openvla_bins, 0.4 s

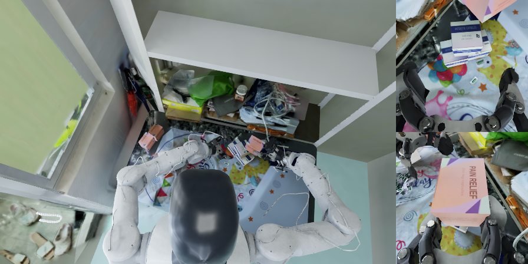R 320 82 1193, -79 -32 52, 54 -77 34, 58. L 166 88 1235, 78 -4 62, 35 85 -40, 114. Camera 1343, -1 -41 -91

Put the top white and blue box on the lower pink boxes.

150 130 128 128 133 139 38 146 130 132 128 123 122 245
